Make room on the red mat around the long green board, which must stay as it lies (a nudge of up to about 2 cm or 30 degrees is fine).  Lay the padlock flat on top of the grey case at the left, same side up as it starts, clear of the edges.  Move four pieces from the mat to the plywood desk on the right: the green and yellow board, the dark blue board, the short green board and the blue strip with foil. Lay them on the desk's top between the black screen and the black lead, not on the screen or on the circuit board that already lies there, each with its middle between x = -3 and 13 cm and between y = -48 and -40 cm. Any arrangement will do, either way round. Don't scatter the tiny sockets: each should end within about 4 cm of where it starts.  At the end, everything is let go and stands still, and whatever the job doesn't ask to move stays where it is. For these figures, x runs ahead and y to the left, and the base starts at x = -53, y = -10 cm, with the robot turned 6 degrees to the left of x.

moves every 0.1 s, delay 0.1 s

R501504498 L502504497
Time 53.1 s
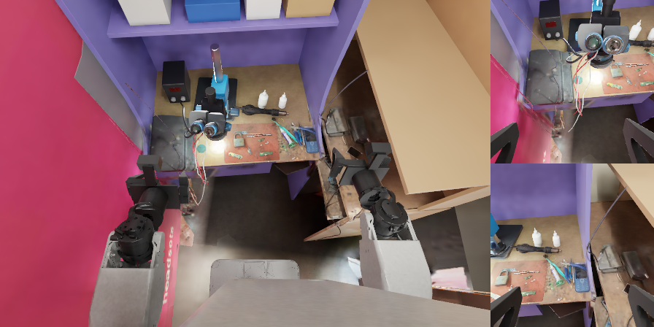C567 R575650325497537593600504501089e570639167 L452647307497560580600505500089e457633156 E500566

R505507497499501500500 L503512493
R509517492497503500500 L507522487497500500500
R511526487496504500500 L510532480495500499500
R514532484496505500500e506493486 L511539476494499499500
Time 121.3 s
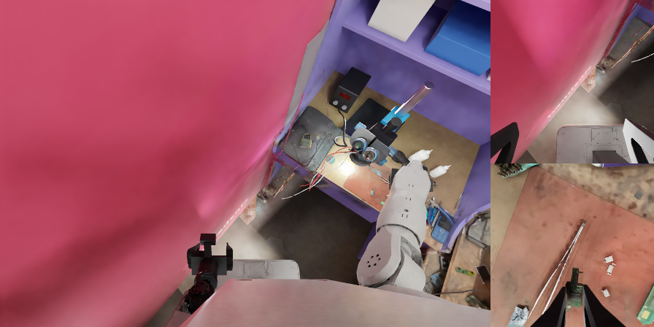C567 R654740324529596506479513403014e572641248 L473709267501576565600500498089e449617138 E500566

R515487476503502499500
R518487469503502498500
R519487466503501498500
R517489468502501498500
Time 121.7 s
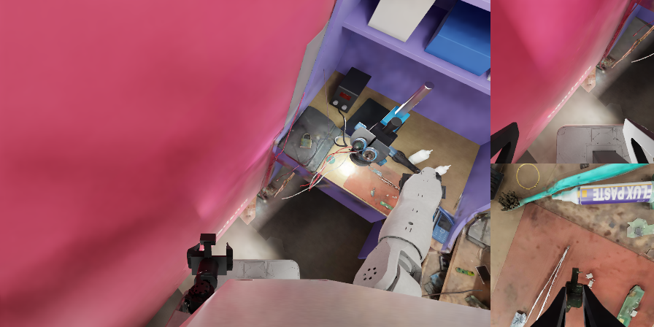C567 R660734316530595510477517404014e570643241 L473709267501576565600500498089e449617138 E500566

R518490468502501499500e493504483
R518492468502501499500e494504485
R518492468503501498500
R511496479
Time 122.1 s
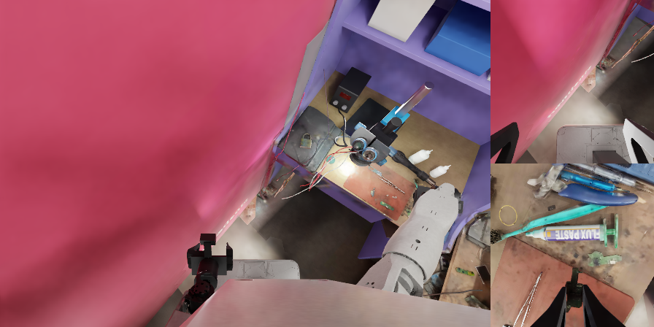C567 R667730303532594512476521405014e568645234 L473709267501576565600500498089e449617138 E500566

R511499478
R515499474501501499500
R520498468
R516498475
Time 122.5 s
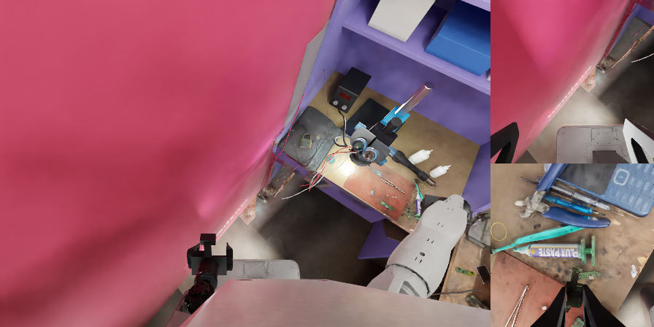C567 R671729295533593514476523406014e568646228 L473709267501576565600500498089e449617138 E500566

R516502474500502499500
R519501474
R523500470501501498500
R519498479
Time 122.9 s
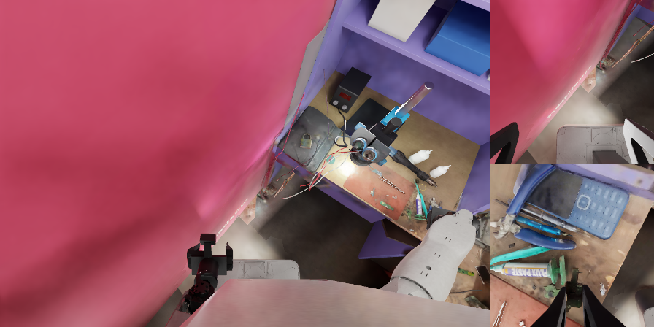C567 R675730285534593514475523406014e569647223 L473709267501576565600500498089e449617138 E500566

R519502475
R520505474499501499500
R525505471e514500492
R519502479
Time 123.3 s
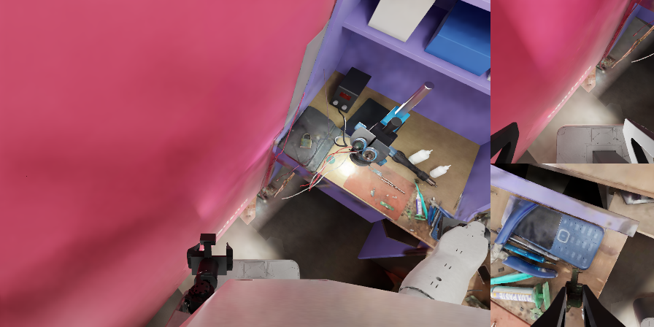C567 R684731275536592514474524407014e573647218 L473709267501576565600500498089e449617138 E500566

R519504478498501499500
R520508478498501499500
R523510474497501499500
R528509472496501499500
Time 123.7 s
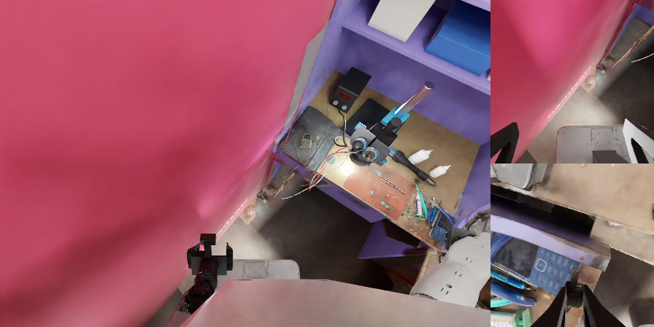C567 R689734268536593512473523406014e578647217 L473709267501576565600500498089e449617138 E500566

R529509473495501499500
R524507480496501499500
R520506486497501499500
R516506489498501499500
